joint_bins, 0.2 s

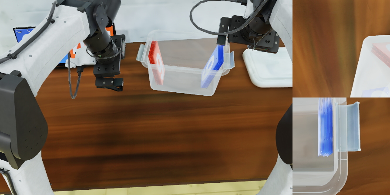R joints -1 98 100 -59 -1 9, 430 -236 247, 53 0 -85, -15 -98 -9, 98. L joints -18 103 99 -68 7 -106, 376 89 196, 25 -20 -95, 97 -2 26, 98. Camera -118 -8 700, 63 3 -78, 2 -100 -3

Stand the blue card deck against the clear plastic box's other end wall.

done
